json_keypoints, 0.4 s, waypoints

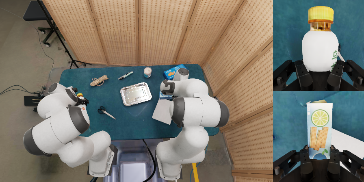R 467 -297 103, 0 0 -100, -100 -6 0, 44. L 327 419 131, 3 -23 -97, 37 -90 22, 33. Camera -87 -29 1203, 46 3 -88, 4 -100 -1
{"right": {"points": [467.4, -296.7, 222.9, 498.8, -294.8, 102.7, 435.2, -298.5, 103.0]}, "left": {"points": [323.1, 446.5, 247.8, 336.5, 395.0, 137.0, 316.5, 443.0, 125.1]}}

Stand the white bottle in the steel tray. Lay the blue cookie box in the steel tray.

{"right": {"points": [505.0, -136.1, 220.0, 516.3, -133.8, 100.0, 492.9, -138.2, 100.1]}, "left": {"points": [340.1, 429.1, 250.8, 348.7, 361.1, 151.8, 348.9, 378.5, 141.9]}}
